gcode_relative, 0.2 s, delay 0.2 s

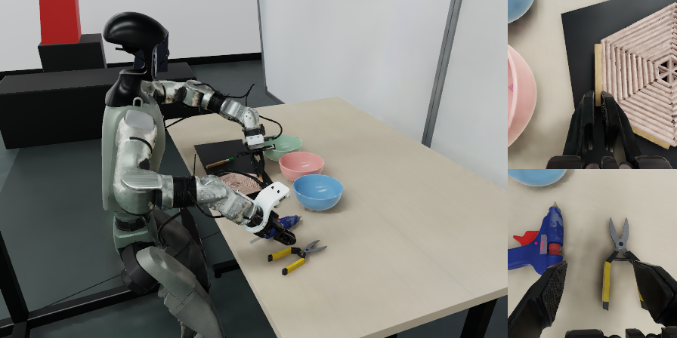R 277 -303 54, 68 23 -69, 32 -95 0, 68. L 326 27 25, 1 -62 -78, -98 14 -12, 7. Camera 7 -1029 628, 24 85 -47, 96 -28 -1

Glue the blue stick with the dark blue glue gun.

T1 G91 G1 X7.8 Y20.4 Z3.5 A-0.6 B2.1 C0.2 S60.3
T2 G91 G1 X0.0 Y0.0 Z0.0 A0.0 B0.0 C0.0 S0.0
